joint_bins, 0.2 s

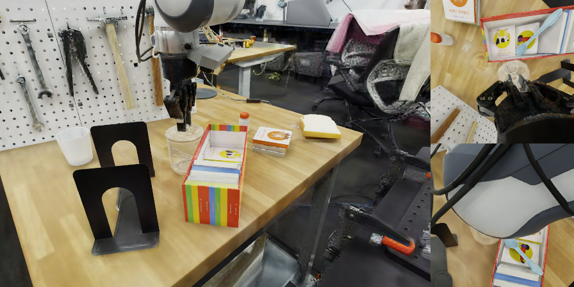R joints 21 31 -1 -112 1 144 -15, 587 204 124, 0 0 -100, -53 85 0, 26. Camera 120 523 382, 65 -58 -49, -67 -74 -1

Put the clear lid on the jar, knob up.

128 128 128 128 128 128 128 0
